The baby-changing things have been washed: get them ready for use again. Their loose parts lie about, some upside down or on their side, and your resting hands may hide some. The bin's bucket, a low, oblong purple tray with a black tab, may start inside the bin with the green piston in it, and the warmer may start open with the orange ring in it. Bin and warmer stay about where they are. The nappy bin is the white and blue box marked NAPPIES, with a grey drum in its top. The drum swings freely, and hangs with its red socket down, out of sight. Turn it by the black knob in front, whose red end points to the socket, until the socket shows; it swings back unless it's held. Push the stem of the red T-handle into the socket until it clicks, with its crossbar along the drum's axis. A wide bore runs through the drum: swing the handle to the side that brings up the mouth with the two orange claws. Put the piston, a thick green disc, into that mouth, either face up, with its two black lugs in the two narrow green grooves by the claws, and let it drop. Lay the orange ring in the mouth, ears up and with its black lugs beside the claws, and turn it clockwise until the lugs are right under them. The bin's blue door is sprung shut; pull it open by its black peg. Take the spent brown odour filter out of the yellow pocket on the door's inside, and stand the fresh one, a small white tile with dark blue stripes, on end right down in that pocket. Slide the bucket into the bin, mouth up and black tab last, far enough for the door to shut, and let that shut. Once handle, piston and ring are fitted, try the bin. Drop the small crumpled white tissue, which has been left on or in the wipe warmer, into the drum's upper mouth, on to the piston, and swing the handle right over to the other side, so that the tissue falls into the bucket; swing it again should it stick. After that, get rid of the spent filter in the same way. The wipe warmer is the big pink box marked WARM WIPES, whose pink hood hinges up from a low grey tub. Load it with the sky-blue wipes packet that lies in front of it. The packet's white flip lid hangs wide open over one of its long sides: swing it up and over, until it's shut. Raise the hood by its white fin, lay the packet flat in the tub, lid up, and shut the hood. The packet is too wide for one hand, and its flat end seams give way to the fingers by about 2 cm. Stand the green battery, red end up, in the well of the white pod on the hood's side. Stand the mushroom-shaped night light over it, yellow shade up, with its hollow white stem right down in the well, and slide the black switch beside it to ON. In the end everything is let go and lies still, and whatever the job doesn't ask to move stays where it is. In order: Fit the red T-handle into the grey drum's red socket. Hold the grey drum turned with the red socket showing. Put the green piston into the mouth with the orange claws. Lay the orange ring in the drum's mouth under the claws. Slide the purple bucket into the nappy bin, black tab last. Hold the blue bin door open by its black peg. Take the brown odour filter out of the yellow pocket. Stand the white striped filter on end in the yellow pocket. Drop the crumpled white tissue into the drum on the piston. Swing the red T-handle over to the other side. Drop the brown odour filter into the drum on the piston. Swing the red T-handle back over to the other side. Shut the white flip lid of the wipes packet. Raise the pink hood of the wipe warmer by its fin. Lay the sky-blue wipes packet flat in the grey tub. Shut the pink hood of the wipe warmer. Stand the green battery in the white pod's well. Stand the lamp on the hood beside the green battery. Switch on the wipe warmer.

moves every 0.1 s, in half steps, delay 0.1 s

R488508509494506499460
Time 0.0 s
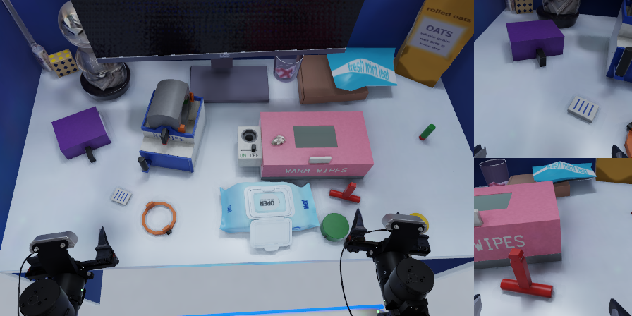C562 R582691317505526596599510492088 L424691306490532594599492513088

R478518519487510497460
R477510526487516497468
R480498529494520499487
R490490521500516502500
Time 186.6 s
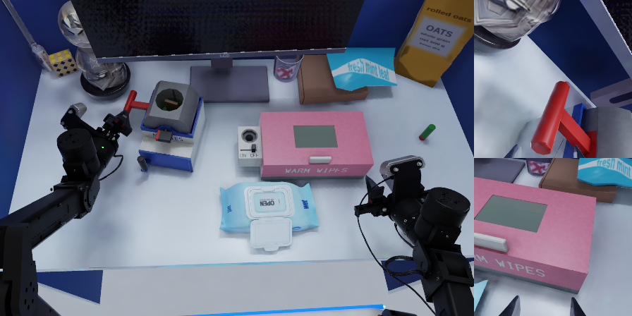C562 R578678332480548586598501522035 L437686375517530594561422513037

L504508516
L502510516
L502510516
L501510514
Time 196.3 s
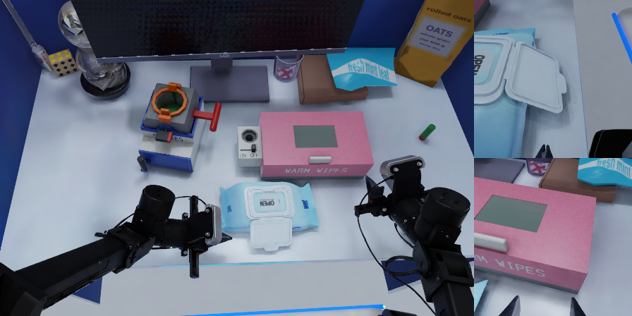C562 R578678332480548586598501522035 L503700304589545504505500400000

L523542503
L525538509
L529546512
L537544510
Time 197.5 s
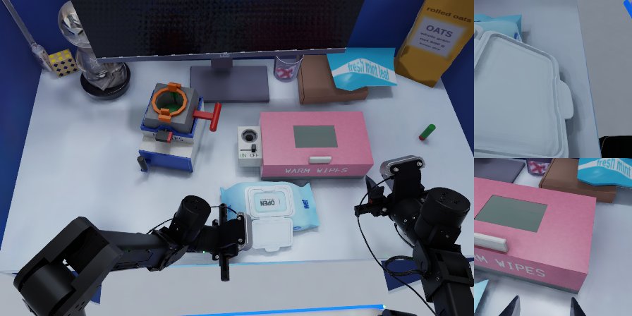C562 R578678332480548586598501522035 L518712304588547503504499400000

L513438505499496515500
L512446516500496518500
L512446518500496520500
L509450531500496520500
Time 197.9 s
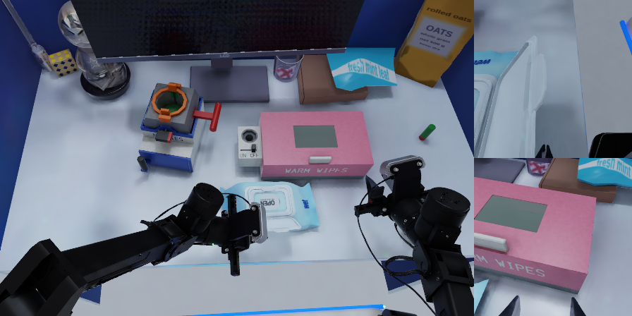C562 R578678332480548586598501522035 L523699305585553503504499400000

L507456541499498521500
L500474555499498523500
L492492563499496525500
L485508561499496523500
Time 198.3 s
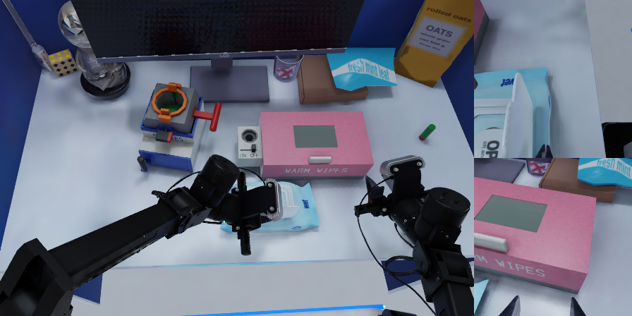C562 R578678332480548586598501522035 L525690314579562503504500400000

L487514550500498518500
L486518540502500516500
L491512525502500510500
L492512520502498508500
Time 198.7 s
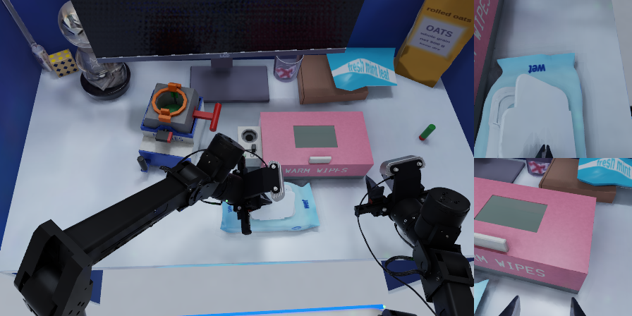C562 R578678332480548586598501522035 L524692322572569502504499400000

L494514520502498508500
L492516520502498508500
L492516518502498508500
L491514516503498505500
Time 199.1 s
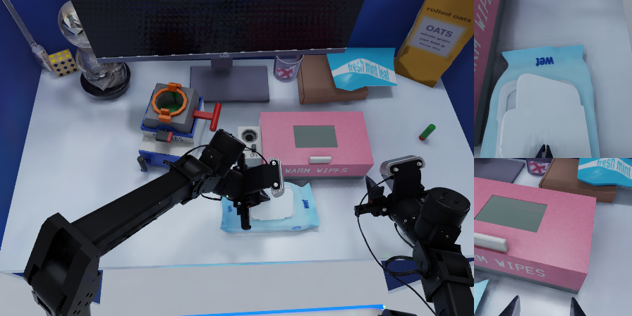C562 R578678332480548586598501522035 L523694325570572502504499400000

L493512516503498505500
L494512518503498505500
L495510515501498506500
L494506510
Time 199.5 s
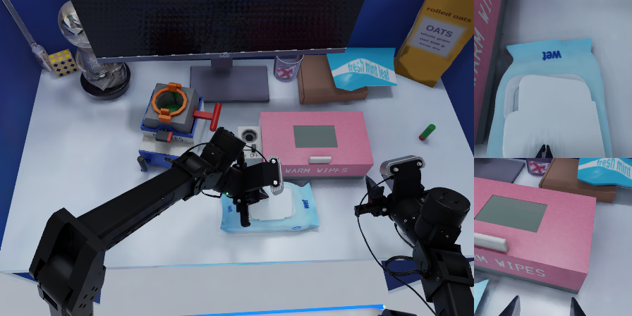C562 R578678332480548586598501522035 L523696327568573502504499400000

L495504505
L495502505
L497502505
L497502505
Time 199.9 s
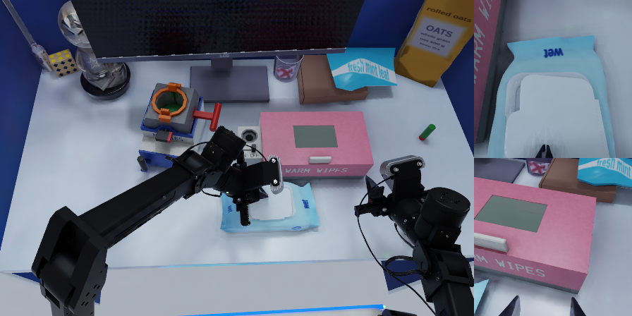C562 R578678332480548586598501522035 L523697327568573502504499400000

L497500503
hold
hold
hold
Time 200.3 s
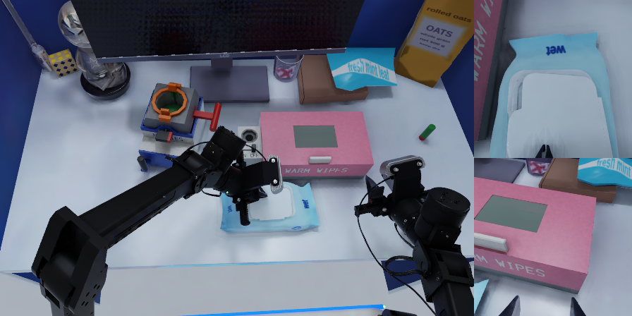C562 R578678332480548586598501522035 L522697328567574503505499400000

hold
L500504502
L500510502
L500512500
L500518500
L500520500
L500518500
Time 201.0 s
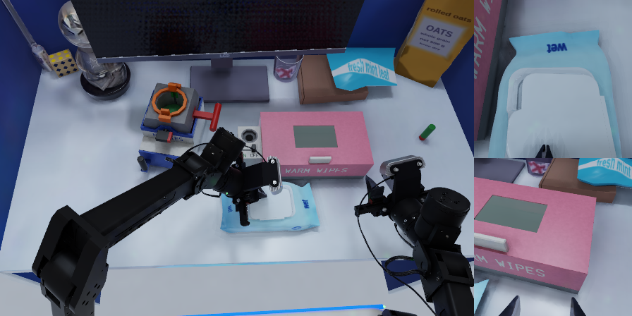C562 R578678332480548586598501522035 L522699328567574503505500400000

L500518500
L500520500
L500522498
L500500500500500500500
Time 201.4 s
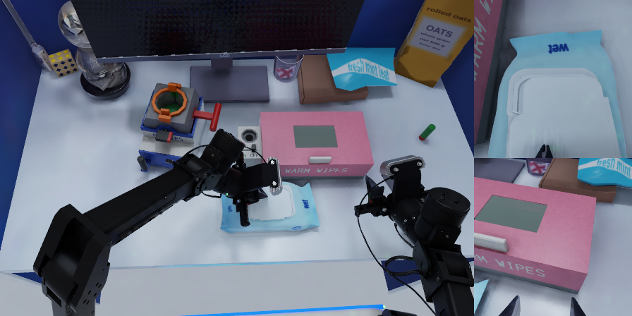C562 R578678332480548586598501522035 L523700328568573504505501400000

L500500500
hold
hold
hold
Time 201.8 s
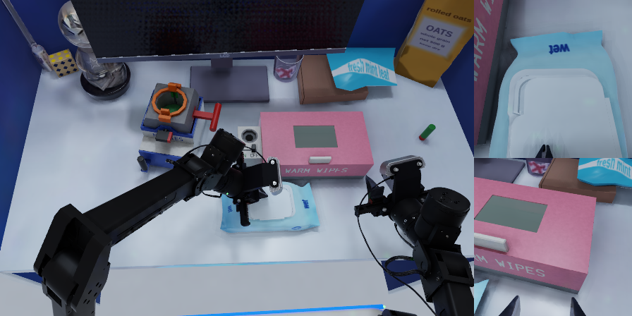C562 R578678332480548586598501522035 L523700329568573504505501400000

hold
R473506508507506503535 L489474498500500498500
R448512514513512503535 L479446497
R452512515513514503522 L479438497
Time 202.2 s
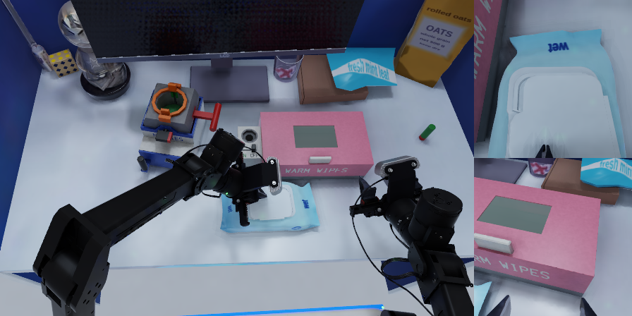C562 R574680333481546587598500522057 L522698328568574504505500400000

R455508518515520505500 L472458492504492491500
R445510521517522504500 L460490484503484487500
R456506516515520505500 L467496491501486487500
R461502519517522504500 L467500499504482483500
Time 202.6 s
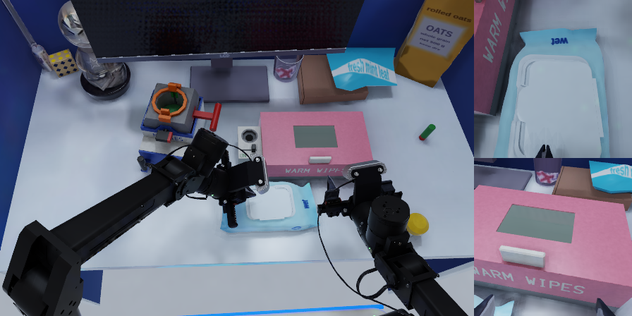C562 R563683335487540591599499515070 L515693327570571509512502401000

R451508521520524506500 L459510493505478478500
R456508516515518505500 L465510491504480481500
R485494507512514506500 L464508496507478478500
R503488503507508505500 L454512494509474475500
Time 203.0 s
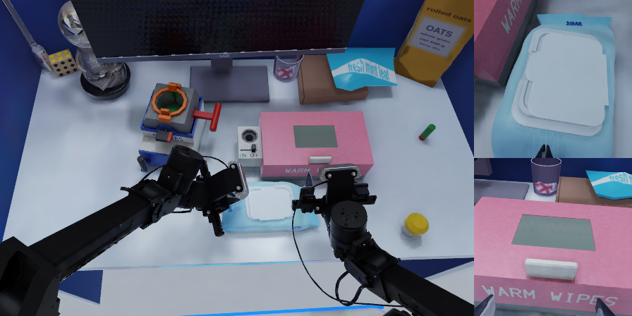C562 R554686338496532595600499505070 L506697325573565520525502403000

R505492503505504503500 L449516491509472475500
R502496502 L456508498509474477500
L467504499508478482500
L480498504506486488500
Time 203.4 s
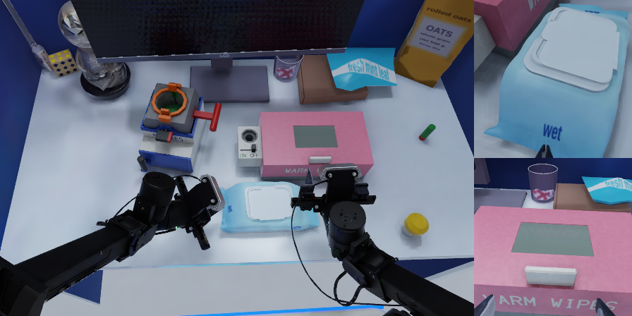C562 R554685339497530595600501503070 L497701322576555535541501409000

L484498502506490490500
L482500500506490490500
L481504498504490491500
L484500502504490491500
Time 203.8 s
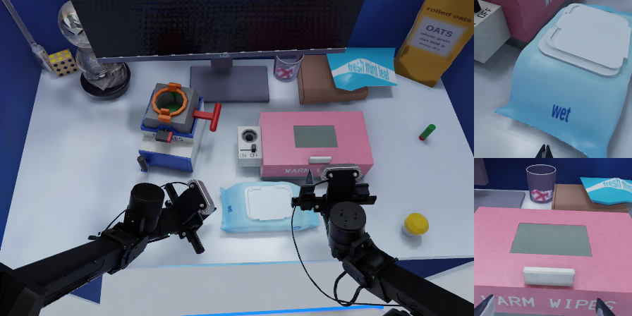C562 R554685339498529596600501502070 L493703322576551541547500412000

L486498501505492493500
L488498501505492493500
L488500501505492493500
L488500501505492493500
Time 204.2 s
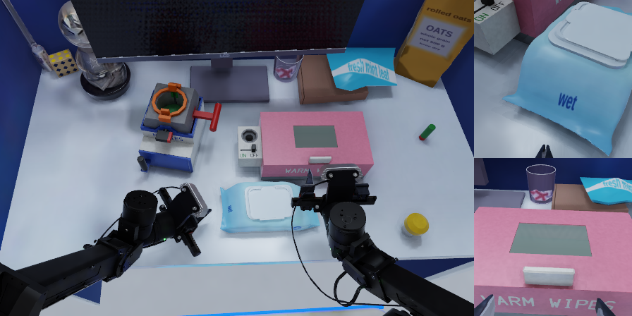C562 R554685339498529596600501502070 L490704321576547545551499414000

L492498502503494495500
L497496503
L498496502
hold
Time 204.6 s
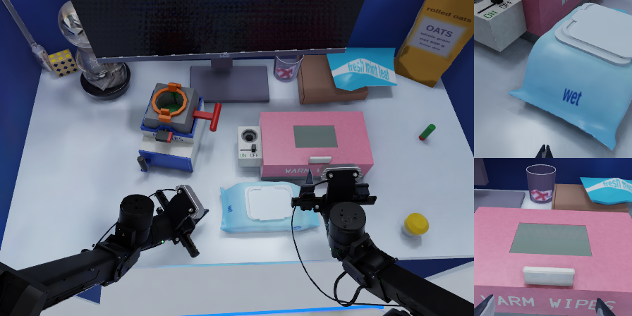C562 R554685339498529596600501502070 L489704321575546548554499416000

hold
hold
hold
hold
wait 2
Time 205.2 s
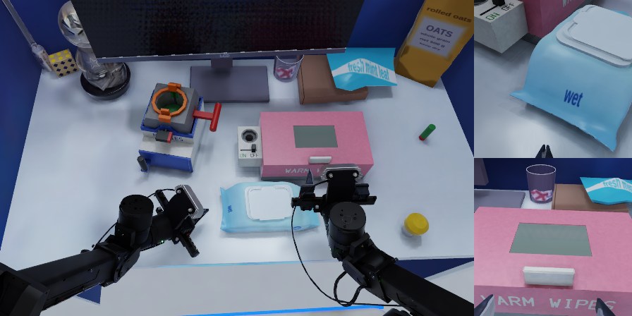C562 R554685339498529596600501502070 L489704322575545548554499416000

hold
R502512518
R502522534
R499516531
R494506528
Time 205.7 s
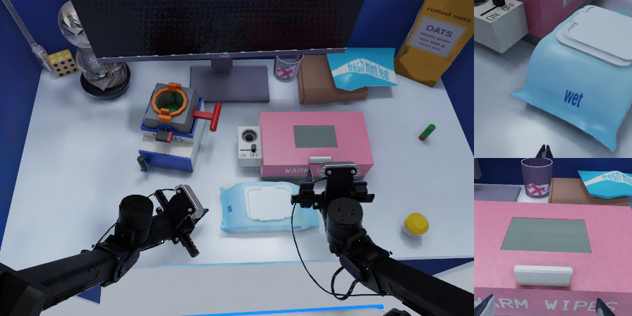C562 R555689342499531595600500501070 L489704322575545548554499416000

R496506528
R497508525
R497504521
R496502517
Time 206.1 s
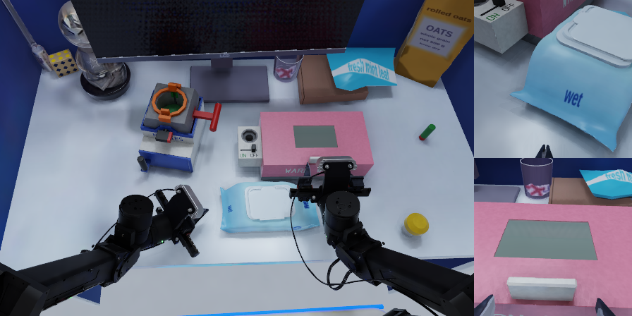C562 R555691346499530595600501501070 L489704322575545548554499416000

R498500517
R498500517
R498500517
R497500515
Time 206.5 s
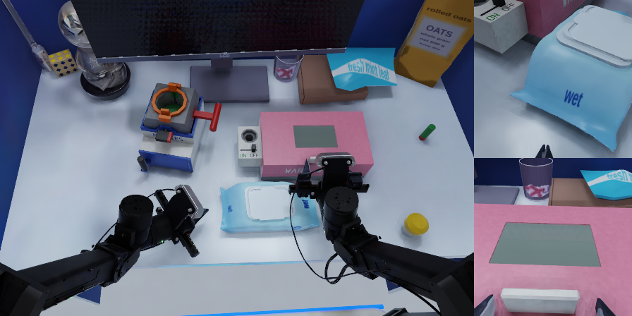C562 R555692349499530595600501501070 L489704322575545548554499416000

R496498509
R497496505
R497496503
R497496503
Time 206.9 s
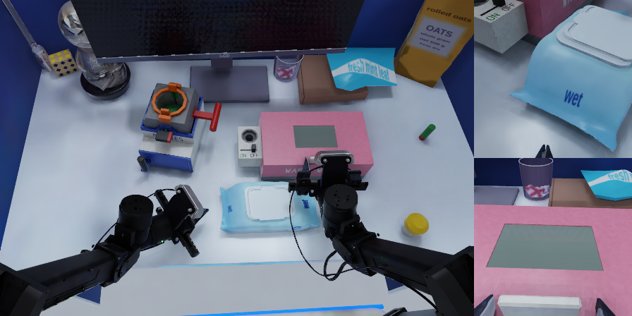C562 R555693350498530595600501501070 L489704322575545548554499416000

R497496503502500500478
R497496503500500500478
R498496502500500500487
hold
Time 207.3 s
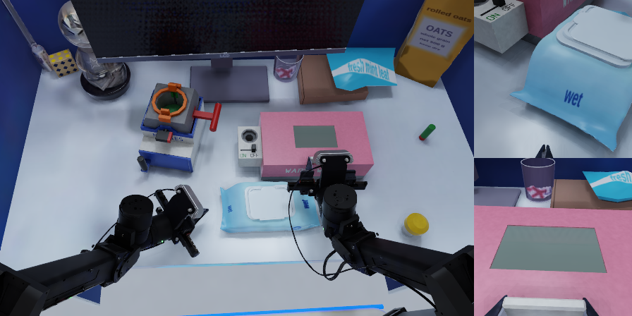C562 R554692350498530595600501502050 L489704322575545548554499416000

hold
hold
hold
hold
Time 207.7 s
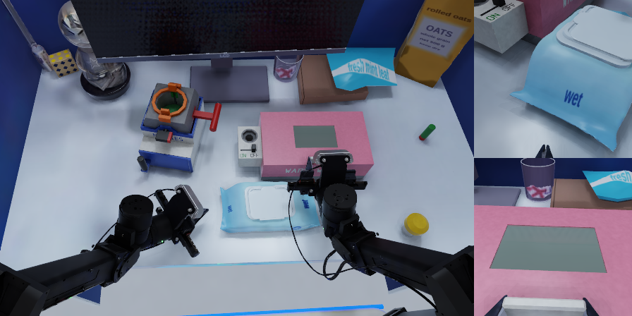C562 R554692350498530595600501502050 L489704322575545548554499416000

hold
hold
R501480512485500499500
R500460527469500499500
R499456533461498499500
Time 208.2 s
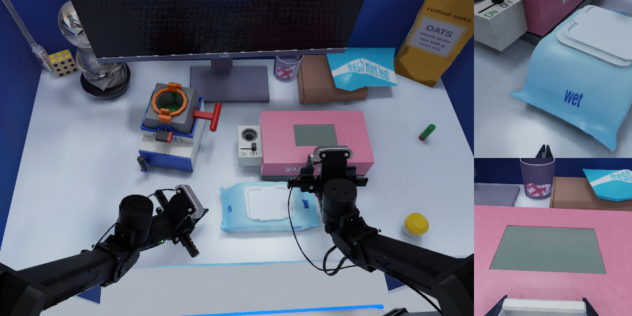C562 R554690352498535594600500502050 L489704322575545548554499416000

R500466529459498501500
R498472529459498501500
R499472533459500501500
R498474537469500501500
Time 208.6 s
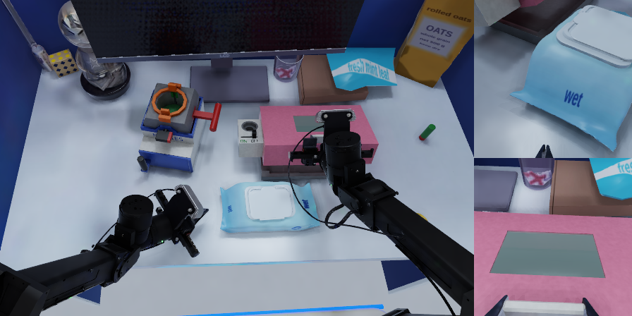C562 R554681360498557582600500502050 L489704322575545548554499416000

R499474541478500501500
R498474546488500501500
R499476549492500502500
R499480551494500501500
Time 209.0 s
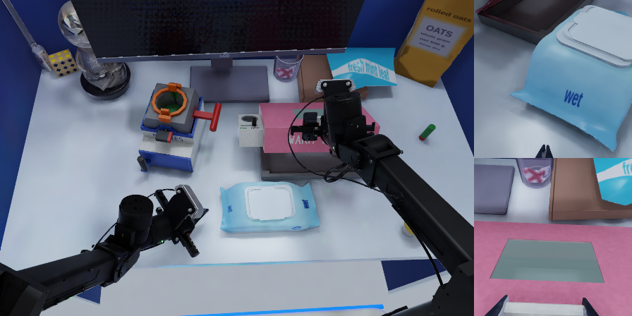C562 R554676368499567574600500502050 L489704322575545548554499416000

R498482554494500501500
R498488556
R499490558494500501500
R500496535
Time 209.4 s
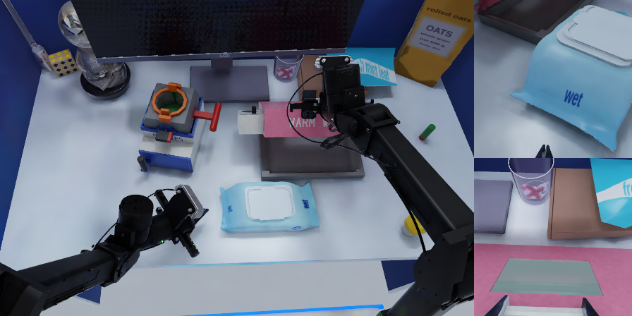C562 R554672379499569572600500501050 L489704322575545548554499416000

R498502529
R499502531496498501500
R500502535
R498504519
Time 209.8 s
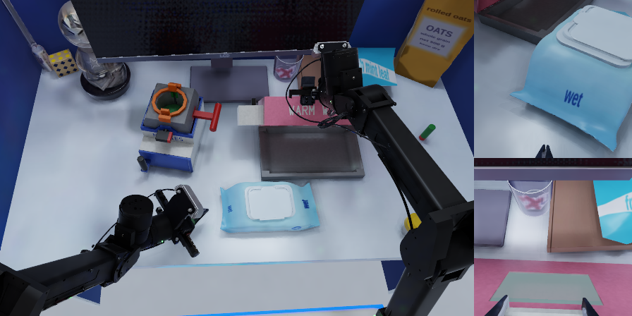C562 R554671386499571571600500502050 L489704322575545548554499416000

R500504516
R500506516496500501500
R500506518
R499506515
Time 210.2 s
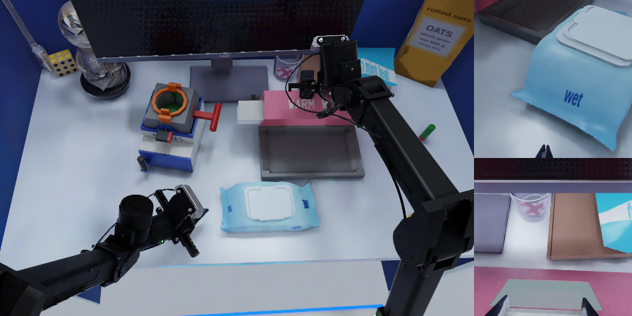C562 R553671390499571570600500502050 L489704322575545548554499416000

R499506515
R499506515
R499506515
R500506508
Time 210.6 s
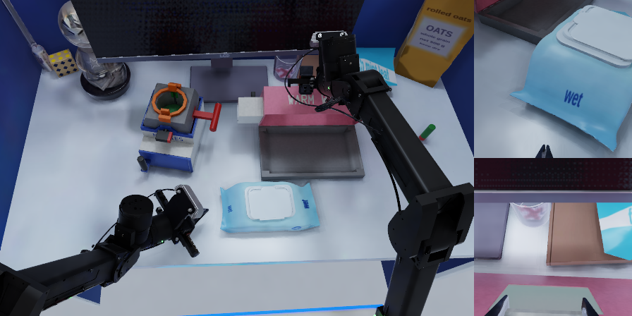C562 R553671393499571570600500502050 L489704322575545548554499416000

R500506502
R500504500496500501516
R500504500496500501516
R499508496496500501510
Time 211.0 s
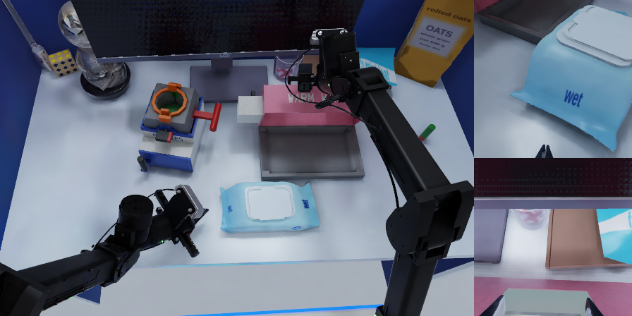C562 R554671394499571570600500501060 L489704322575545548554499416000

R497512495
R495510495
R495504497
R496504499
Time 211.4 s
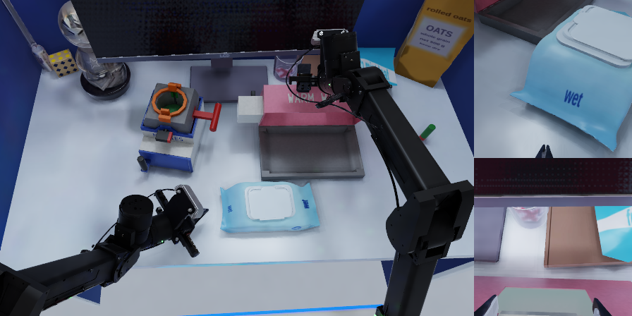C562 R554672394499572569600500501065 L489704322575545548554499416000

hold
hold
hold
hold
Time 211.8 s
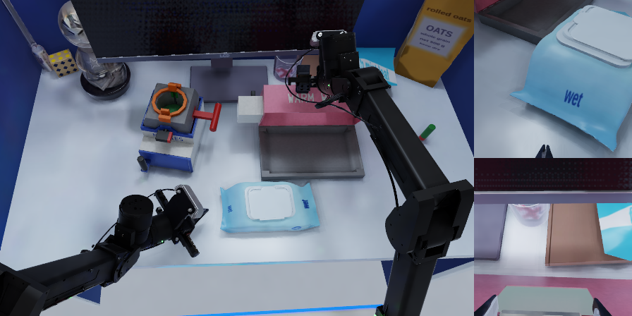C562 R554672394499573569600500501065 L489704322575545548554499416000

R499472488 L503498495500490500500
R499448476 L504498491500480502500
R499448449 L506496490502476502500
R503460432 L503496495500474500500
R504478438 L502496498500478498500
